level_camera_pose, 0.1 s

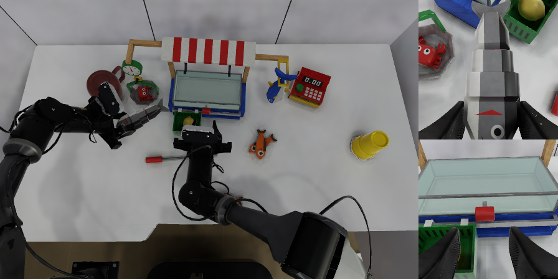R -11 670 261, 6 39 92, 100 2 -7, 43. L -220 665 262, 46 85 27, 50 1 -87, 46. Camera 757, 0 95 31, 100 0 0
R497667315506539592600502493043 L445666316546585527550501413046

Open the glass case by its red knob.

R497667316506538592600502493043 L445666316546585527550501413035
